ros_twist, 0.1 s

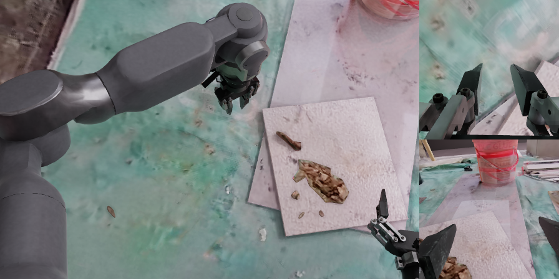R 417 -216 193, 95 14 -26, 15 -99 0, 88. L 551 141 66, 1 -2 -100, 72 -69 2, 30. Camera 93 59 1028, 36 11 -93, 30 -96 0

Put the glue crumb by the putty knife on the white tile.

right_twist: {linear: {x: 0.000, y: 0.000, z: 0.000}, angular: {x: 0.00, y: 0.00, z: 0.00}}
right_gripper: {position: 0.088}
left_twist: {linear: {x: 0.072, y: 0.108, z: -0.025}, angular: {x: 0.01, y: 0.00, z: 0.05}}
left_gripper: {position: 0.032}
